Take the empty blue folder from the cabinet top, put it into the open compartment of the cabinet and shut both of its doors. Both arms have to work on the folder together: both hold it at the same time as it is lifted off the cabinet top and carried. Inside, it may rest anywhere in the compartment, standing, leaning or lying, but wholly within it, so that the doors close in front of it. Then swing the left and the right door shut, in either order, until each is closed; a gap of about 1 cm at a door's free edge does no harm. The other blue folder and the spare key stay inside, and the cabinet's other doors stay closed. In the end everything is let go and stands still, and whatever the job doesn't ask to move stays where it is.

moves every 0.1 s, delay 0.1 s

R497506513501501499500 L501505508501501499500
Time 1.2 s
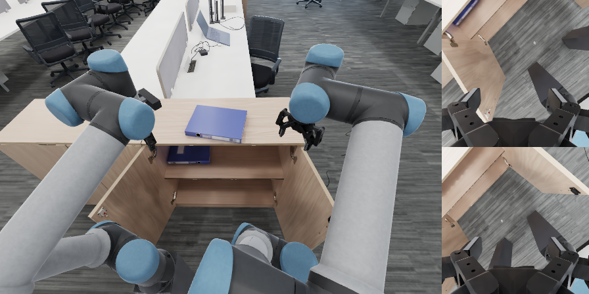C550 R558629360500600500571500430085 L431630362499600501571502429085

R494511525 L502510515
R489521546502503498500 L503520528502502497500
R486528556502503498500 L504526536502503496500
R484531565503504497494 L504532543503504495494
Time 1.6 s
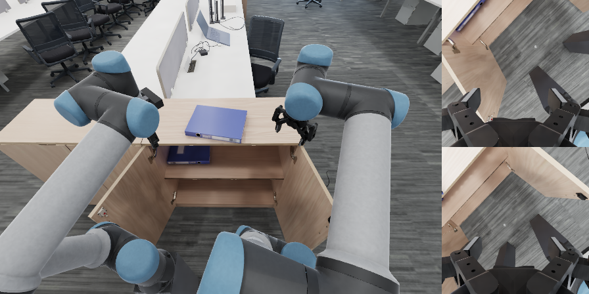C550 R556634371502600502570500428085 L433633369502600504570502428085

R484532564502504497494 L505533545503504496494
R484531565502504496492 L505534546503504496492
R484530566502504496500 L505535546503504496500
R484530567503504496500 L505535545503504495500
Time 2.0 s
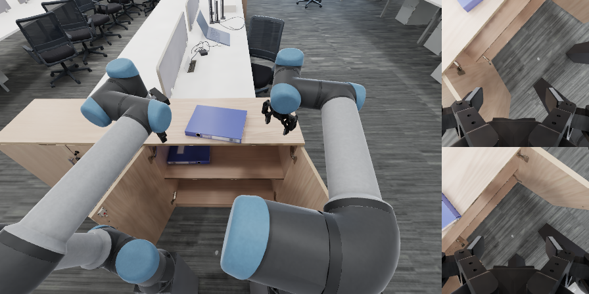C550 R551645395506600505566500425078 L435644386508599508566501425078

R484529567503504497500 L505535545503504495500
R484530567503504497495 L505535545503504495495
R485529566503504497495 L504535545503505495495
R485530566503504496493 L504535545503504495493
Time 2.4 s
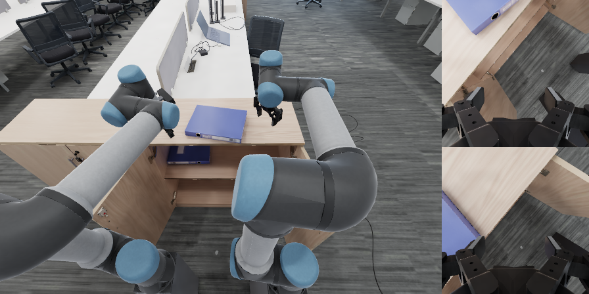C550 R546656419511599508562500422075 L438655403515598512562500422074

R484529567503504496500 L504535545503504495500
R484529567503504496500 L505534545503504496500
R484529567503504497500 L505533545503504496500
R484530565503504497495 L505532542503504496500
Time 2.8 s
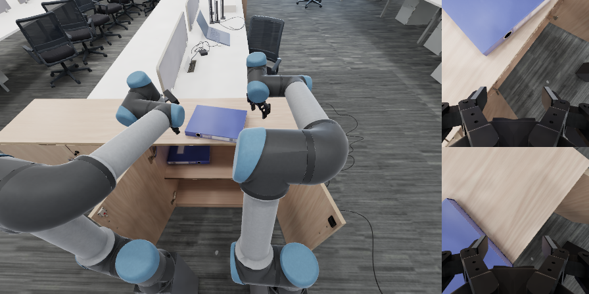C550 R541667443516598511558500419070 L441667419522596516558500418070

R484530564503503497495 L504532540503503496500
R486531559502503497495 L503533536502503497495
R487532555502502497500 L503534535501502497495
R488535551 L503535531501501498495
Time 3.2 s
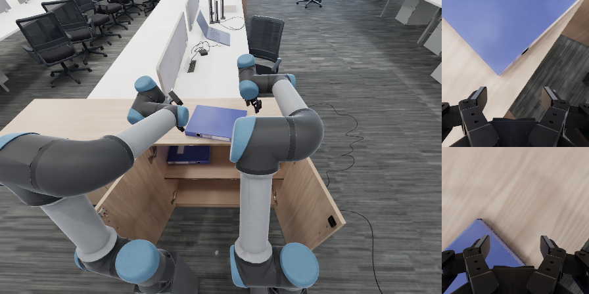C550 R537677466520597513555500416066 L443678433527595518555500416067

R488537548 L503535528
R490532538500501499500 L502529520
R492527528 L501523515
R496515514 L499512507
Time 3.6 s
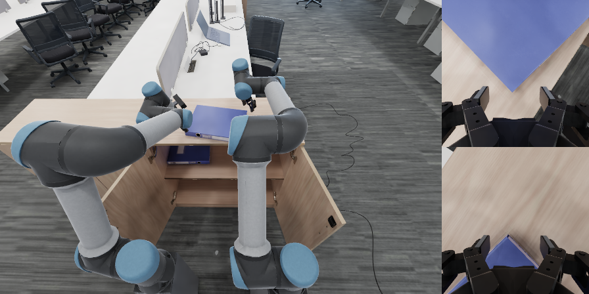C550 R534689482522597514554500416065 L445689443528594519554500416064

R498507506 L499507503
L499502499
L499502499
L499502499
L499502499
L500502499
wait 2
R499509500 L500510499
R499518499 L500518499
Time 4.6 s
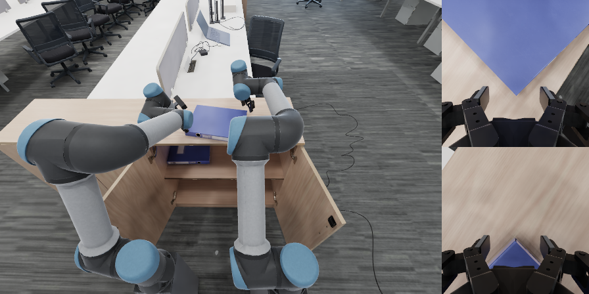C550 R533692485522597514553500416065 L444692444528594519554500416064

R498525499 L500525499
R498527497 L501525500
R494522494 L505518503
R491516490 L510511506
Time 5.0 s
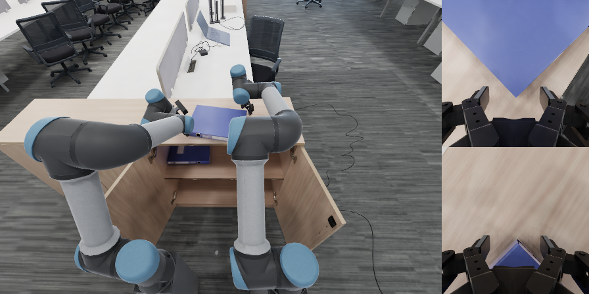C550 R533698485522596515553500416065 L445699444528594519554500416064

R491509488499498501500 L510504499500499498500
R494505488499497501500 L508502491501498498500
R495502486498495502500 L507499477502495496500
R495501484498493502500 L507497470504493496500
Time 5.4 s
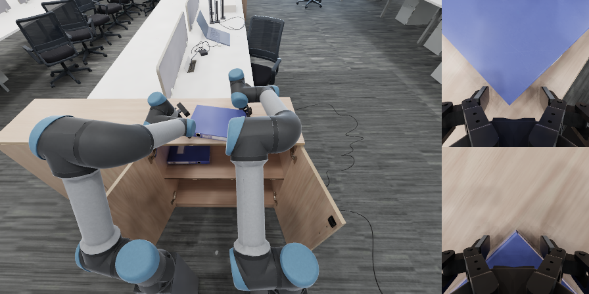C550 R530701482521597514556500417065 L447702442530594519556499417064

R493501480497491503500 L509497462505492495500
R493501479498491503500 L510496460505491495500
R493500479497491503500 L511496459505491495500
R493500479498491502500 L510496460505491495500
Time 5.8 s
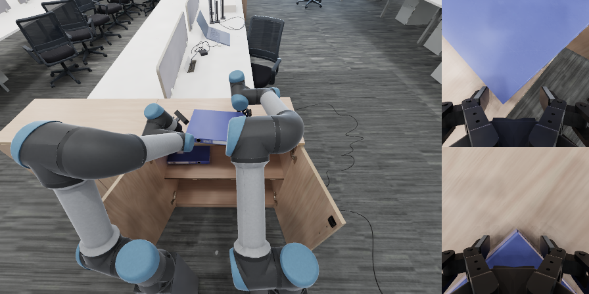C550 R527702477516598514564500423065 L449702429533591527564500423064

R493500481497492502500 L509497466505493496500
R494501483498493502500 L508497472504494496500
R497492489498496502500 L501494477503496498500
R501484493499497501500 L495492477502497499500
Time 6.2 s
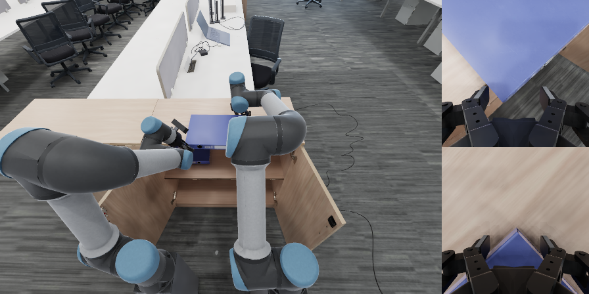C550 R524702472513598513571500429065 L451701417535587534571500429064

R504470496501500501500 L488489477505501502500
R505460497503500502500 L486489477508503503500
R503458486508503505500 L488489480514506507500
R500464474512504508500 L492491483518507509500
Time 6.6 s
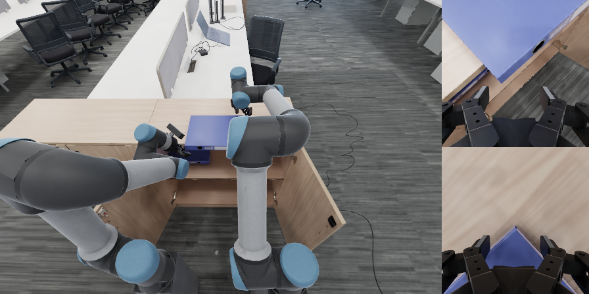C550 R524692470511598514571503430065 L447699409533586540570506428064

R496476455518506512500 L497494487522509511500
R493484446522507515500 L499495489523510512500
R491491438524508516500 L501496490524510512500
R491492438524508516500 L501496490524510512500
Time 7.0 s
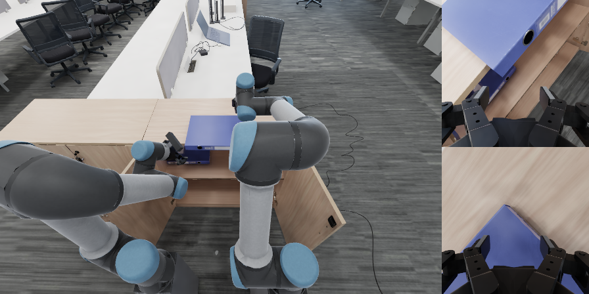C550 R522684455499593537564529429065 L445697404529576558559534427064

R491492438523508516500 L502498491524510511500
R491493438523508516500 L502498492524510512500
R491493437523507516500 L504500495524510512500
R491494437523507515500 L505501498524510512500
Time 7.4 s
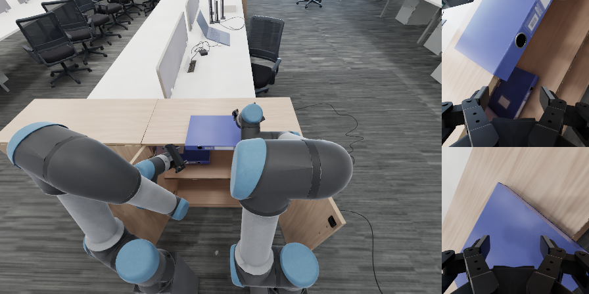C550 R517681435488576564548561437065 L445696401528559576544563436064

R491494438523507515500 L508503503524510512500
R491496440523507515500 L509505506524510512500
R491502447522506515500 L510506509523510512500
R492508454521505515500 L510506510523510512500
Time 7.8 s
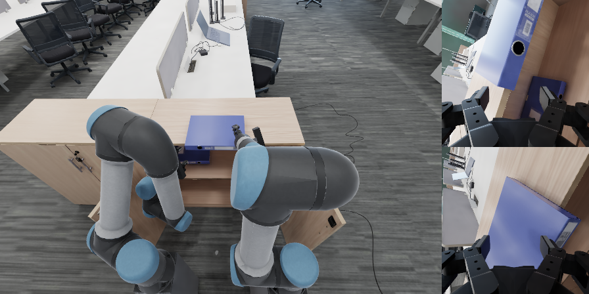C550 R513678414483550585531585457065 L448697402531537587527585454064

R493521469519505514500 L511505510522509512500
R494531479519506513500 L510505509522509511500
R494545493518506513500 L510505509522509510500
R494550499519506513500 L509505509522509510500
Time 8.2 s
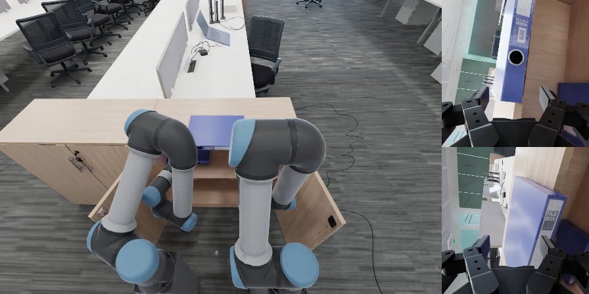C550 R510685405483522596513597480065 L452699405538516591510597478064

R496543503516505511500 L507504507517507508500
R496533502513504509500 L505503505513505506500
R499516500507502504500 L502501503506502503500
R499507500503500502500 L501500502503501501500
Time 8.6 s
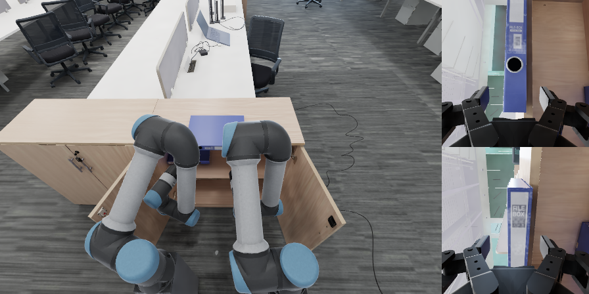C550 R509700406488501599500600499065 L454700408545501589501600498064

hold
hold
hold
hold
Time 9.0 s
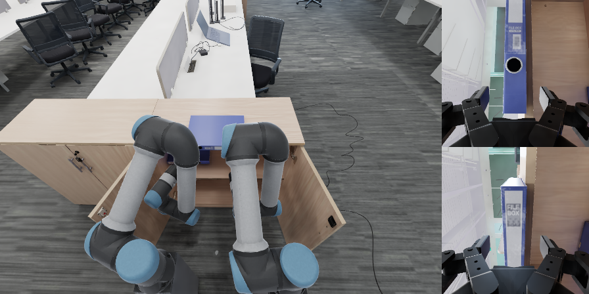C550 R508701406488500599500600500065 L454700408546500589500600499064

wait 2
R500499511 L502500510
R499499522 L503500521
R498498533500501500495 L504499531500501500495
R498498536500501500495 L504498532500501500495
R498498534500501500493 L504498530501501500494
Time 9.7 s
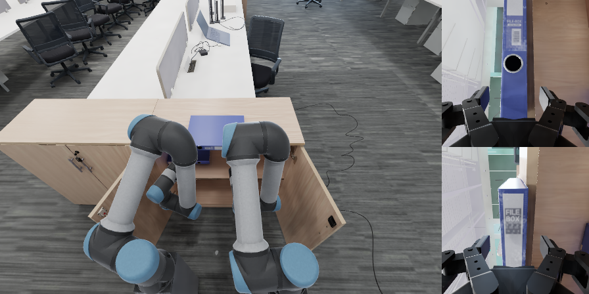C550 R508701414488501599500600499063 L456701415546501589500600499062

R498498531 L504499527
R498498519501501500460 L502499516501500500460
R499497509501501500460 L500499507500500500460
R499498502501500500460 L499499500500500500460
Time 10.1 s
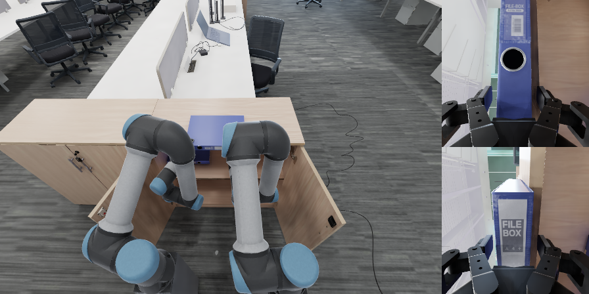C550 R508700423489501599500600499051 L457701423547500588500600500049

R500499501500500500460 L500499500500500500460
R500499501500500500465 L500499500500500500465
R500500501500500500465 L500499500500500500465
R499500500500500500465 L500499500500500500465
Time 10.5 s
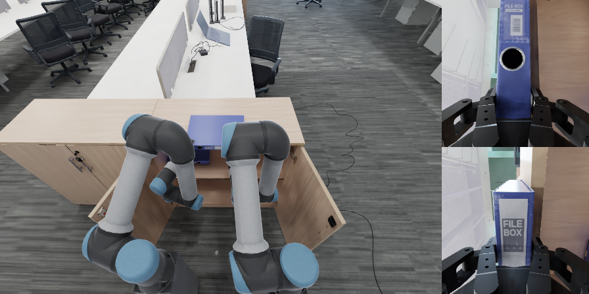C550 R508700423490501599500600499035 L457700424547500588500600500035

hold
hold
hold
hold
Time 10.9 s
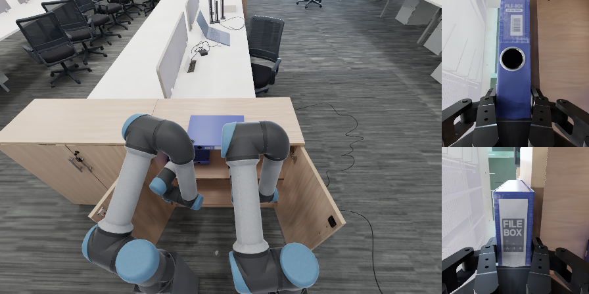C550 R508700423490501599500600499035 L457700424547500588500600500035

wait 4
R500488498499499500490 L500488496498500500490
R500476495497499500490 L500476493497499500490
R502464485491499500490 L503463483491499500490
R505461477485499499490 L505460477486499500490
R507459467479499499490 L508458468479500500490
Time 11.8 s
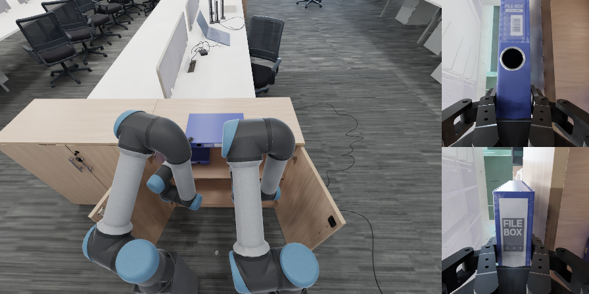C550 R508691420489507599500600493035 L457691420545506589500600493035

R508459464477500499490 L509458465477500499490
R509461461476500500490 L509459463476500499490
R508462461476500500490 L509460464477500499490
R508464462477500500490 L509462465478501499490
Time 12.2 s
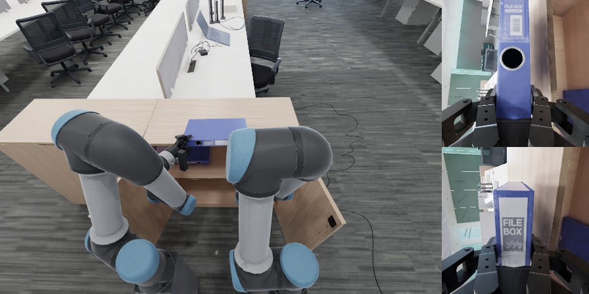C550 R511676409488534593499594465035 L459676408545531584499594465035

R508465462478500500490 L508463466478501499490
R508467462479500500490 L509465466478501499490
R508465463479500500490 L509464466478500500490
R510477467479500499490 L511476468480500500490
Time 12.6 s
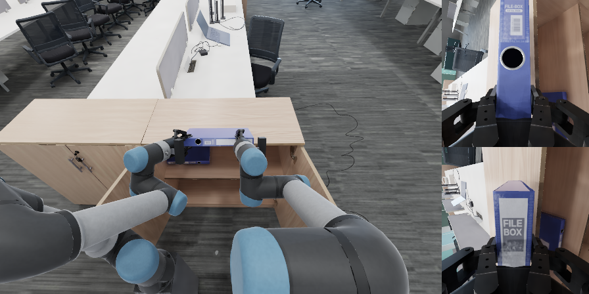C550 R513664395488559580499580440035 L462663395545554571499580440035

R512488470480500500490 L513487471480500499490
R514516480484500500490 L516516481484500499490
R516533488489500500490 L517533490488500499490
R515553501495500500490 L517553501494500500490
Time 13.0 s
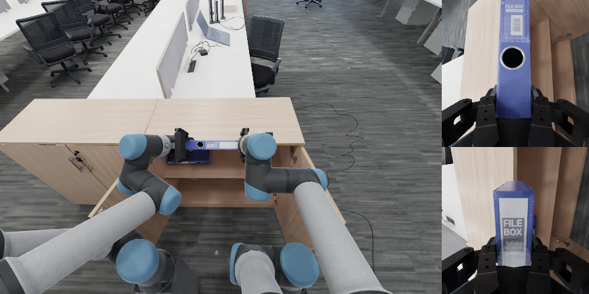C550 R517662385487576564498564424035 L466662385545568557499565424035

R513559506 L515559507
R512565511501500500490 L514564512501500500490
R512565512 L513564514
R511565514503500500490 L513565516503500501490
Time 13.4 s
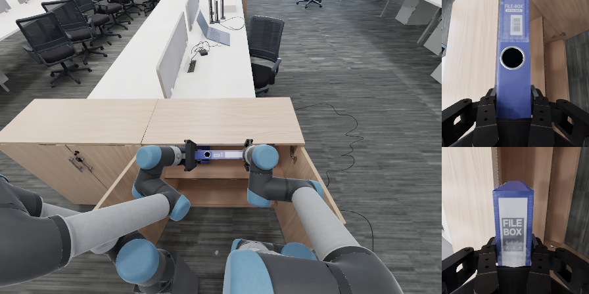C550 R522682388488577563498563423035 L471682388545569556499563423035

R511565515503500500490 L513564517503500501490
R511565517505500501490 L513565519505500501490
R511565518505499501490 L513565521505500500490
R512567520507500501490 L513567524507500501490
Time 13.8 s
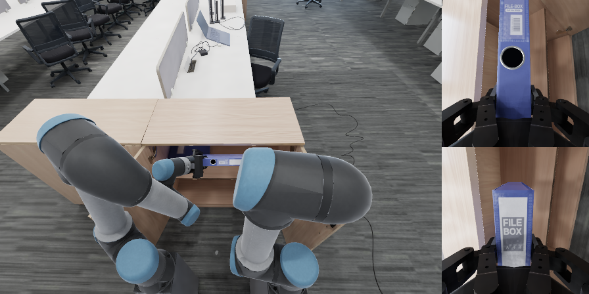C550 R527704395488573568499568427035 L476704394545566560499568426035

R512568522507500500490 L513568526508500501490
R511569524509500500490 L512569527510500501490
R510569525511500500490 L511570528511500500490
R508570524514500501490 L509571527514500500490
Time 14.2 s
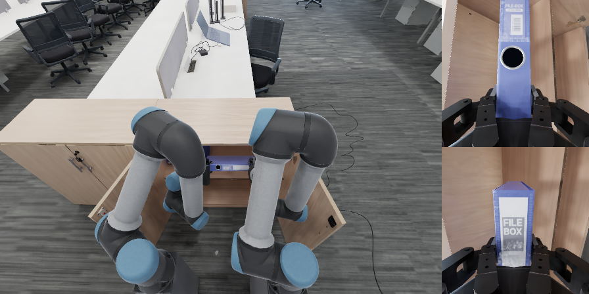C550 R532728404488565575499576435035 L481727403545559567499576434035

R506570524515500501490 L507571527516500500490
R503569524518499501490 L504570525519500501490
R502569523520499500490 L503570525520500501490
R500570522522499501490 L501571523523500501490
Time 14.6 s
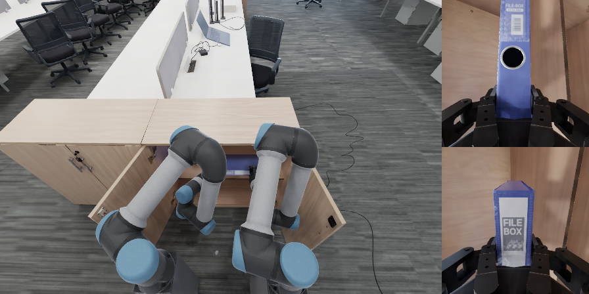C550 R535752413488547587499588452035 L484752413545543578499588452035

R499570521523500501490 L500572523524500501490
R497570520524500501490 L498571521525500501490
R497569519524500500490 L498570521524500501490
R497564516520499500490 L498565517520500500490
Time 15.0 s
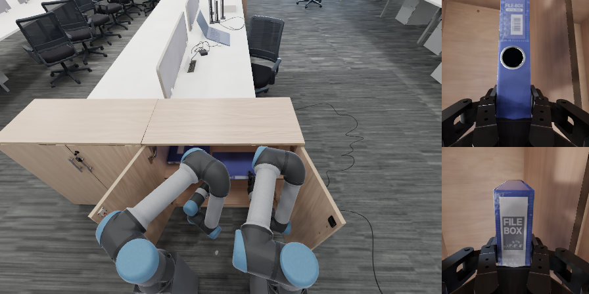C550 R536777422489519597500598480035 L485777422546518587500598480035

R497558513517499501490 L498560515517500500490
R497545507510499501490 L498546509510500500490
R496535504505500501490 L497536505505500501490
R497525500 L498525501
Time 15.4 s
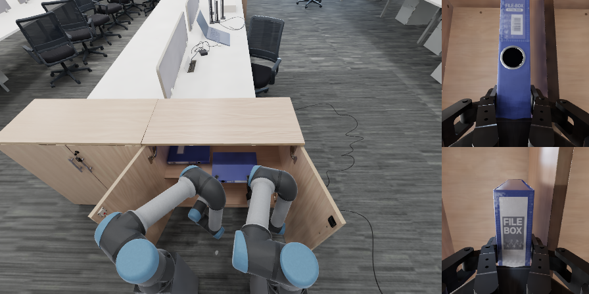C550 R536796427489500599500600500035 L485796427546500589501600500035

R497522500 L498522501
R498513499 L498514500
R497507499 L498508499
R497503498 L498504499
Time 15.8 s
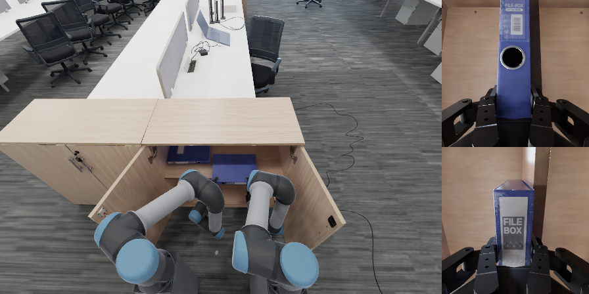C550 R536802428489500599500600500035 L485802428546500589500600500035

R498503498 L498503499
R498502498 L498503498
R498502497 L498503498
R498502498 L499503499
R499502498 L499503499
R499501498 L499502499
R499501498 L499502499
R499501499
R499501498500499500519 L499501499500500500519
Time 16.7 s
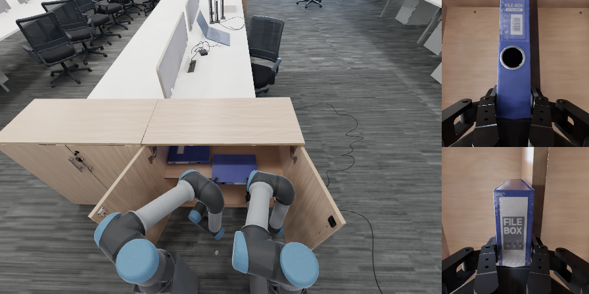C550 R535802427489500599500600500035 L484802427546500589500600500035

R499500498500499500519 L500501498500500500519
R499500497500500500519 L500501497500500500519
R500500496500500500515 L500501496500500500514
R500501483 L499501483
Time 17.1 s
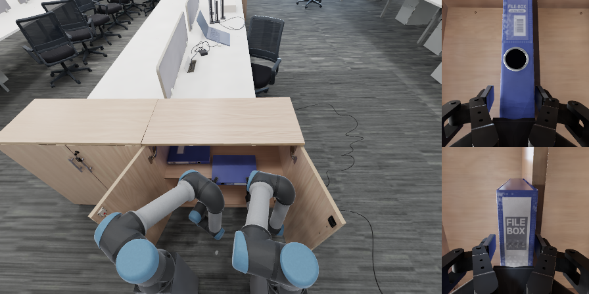C550 R535802427488500599500600500052 L485802427546500589500600500053

R501501471 L499502471
R501501464 L499503464
R502501467 L499503467
R502500479493501500460 L497501479493500500460
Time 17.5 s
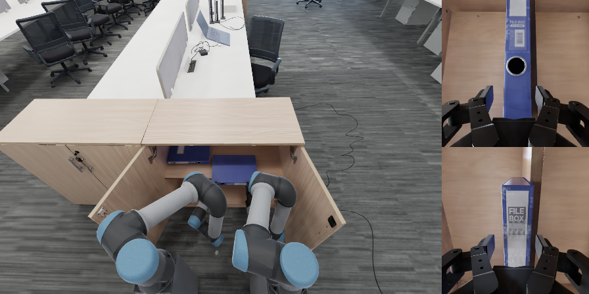C550 R534802418488499599500600501054 L484802418546499589500600501054

R503499489487501500460 L495500490487500500460
R504497497482501499460 L494499498483500500460
R504497498483500499461 L494499499483500500462
R503497509489500500475 L496499510489499500478
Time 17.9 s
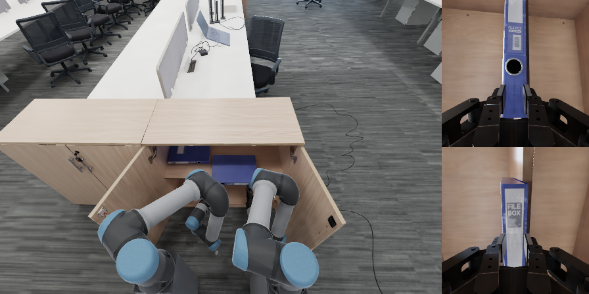C550 R535802414488514598500599485020 L483802414546513588500599486018

R502497519496500500487 L497499520495499500488
R502498529500501500495 L499499529
R502498532 L498499531
R502497534 L499498533
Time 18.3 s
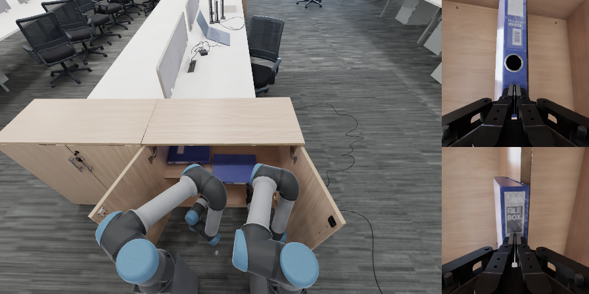C550 R535802420488521597499598478002 L482802421546519587499598479001

R502496535 L499498533
R502496532 L499498530
R502496530 L499499527
R502496519 L499499517
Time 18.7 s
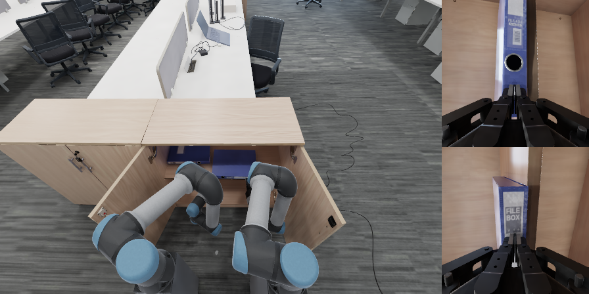C550 R535802430488522597499598478002 L483802431546519587500598479001

R502496511 L499499508
R502496504 L499498502
R502496504 L499498502
R501497503 L499498502
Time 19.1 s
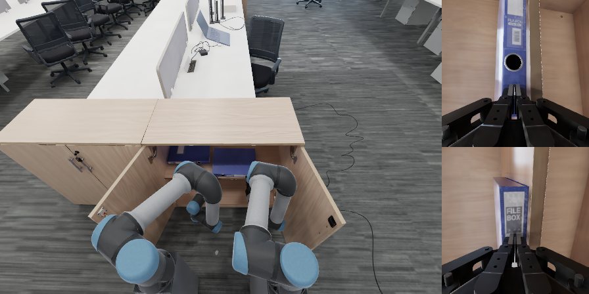C550 R536802433488521597499598478002 L483802434546519587500598479001

R501498502 L499499501
R501498501
hold
hold
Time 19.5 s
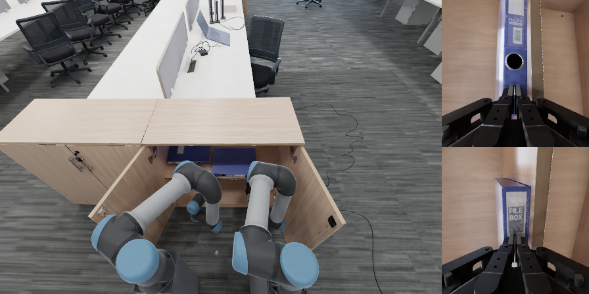C550 R536801434488521597499598479002 L483802434546519587500598479001

hold
hold
R498494488 L498493488500501500499
R497488477500501500499 L496487475
R495477460499502500499 L493474457499503500499
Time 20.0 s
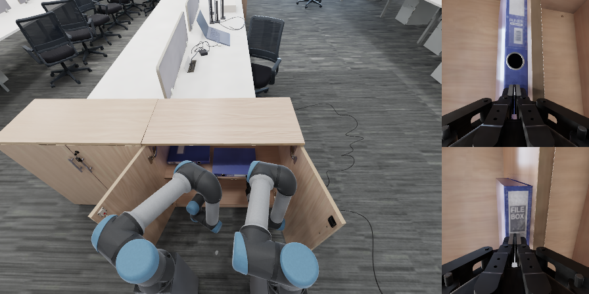C550 R535800432489520597500598479002 L482801432546519587500598479001

R495470451498503500499 L491467449498504500499
R496457450494502500499 L485453452494504502499
R498450457490500500499 L481446460491503503499
R503441471486498499499 L477438474487502504499
